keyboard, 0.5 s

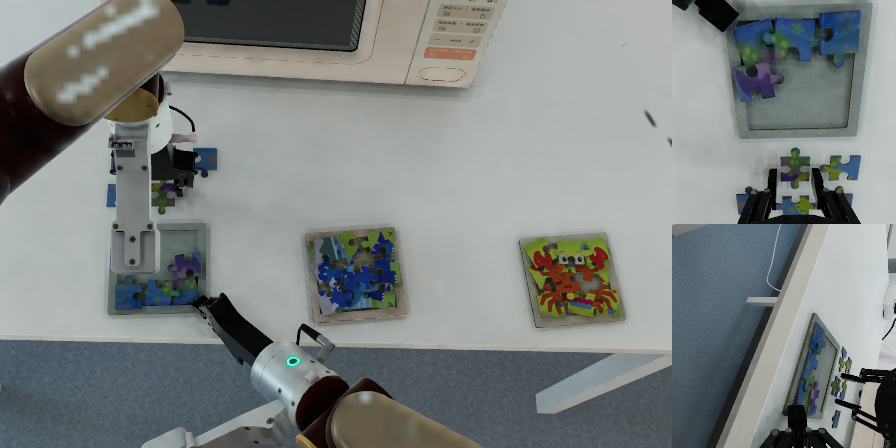R -83 878 237, -58 58 58, -36 -82 45, 0. L -137 874 378, 0 100 0, -100 0 -3, 34. Camera 892, 7 93 36, 100 -8 0

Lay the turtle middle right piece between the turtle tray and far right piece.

L> r10 s1
